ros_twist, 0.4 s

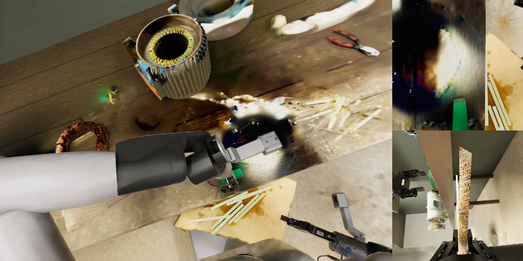R 100 -187 -47, 62 78 -6, -9 -1 -100, 13. L 266 -68 60, 1 -17 -98, -100 -9 1, 50. Camera 150 -35 719, 40 4 -91, -26 -95 -16

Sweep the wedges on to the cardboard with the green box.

right_twist: {linear: {x: 0.000, y: 0.000, z: 0.000}, angular: {x: 0.00, y: 0.00, z: 0.00}}
right_gripper: {position: 0.000}
left_twist: {linear: {x: 0.003, y: 0.004, z: 0.014}, angular: {x: 0.01, y: -0.01, z: 0.00}}
left_gripper: {position: 0.051}
